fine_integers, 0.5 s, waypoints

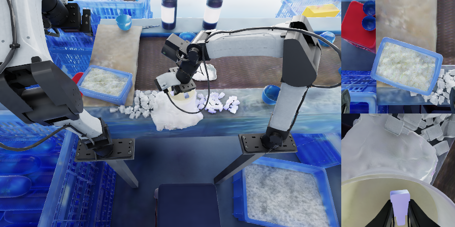R 204 40 88, 4 26 -97, 90 40 15, 17. L 272 358 308, 44 1 -90, 1 -100 0, 98. Camera -240 101 677, 50 -5 -86, -5 -100 3
20395,4047,8756,-16186,-25463,-3718,1664,27162,35839,30775,-30559,-130,-7113,9818

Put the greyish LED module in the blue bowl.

24211,442,16078,-18411,-24136,-3457,1054,27166,35839,30782,-30558,-131,-7119,9820
